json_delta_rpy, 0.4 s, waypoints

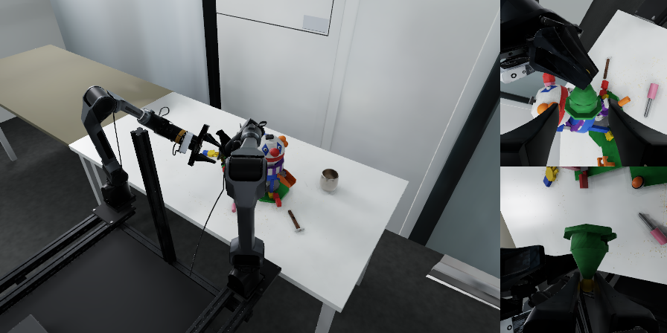R 238 -14 216, 1 59 -81, -20 -79 -58, 14. L 257 36 210, 27 -92 -29, -53 11 -84, 56. Camera -458 -636 948, 63 45 -63, 59 -81 1

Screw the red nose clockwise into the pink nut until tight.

{"right": {"position": {"x": -0.1, "y": 0.0, "z": -0.1}, "grip": 0.00}, "left": {"position": {"x": 10.1, "y": -40.1, "z": -11.7}, "rotation": {"roll": -0.1, "pitch": -0.5, "yaw": 0.5}}}
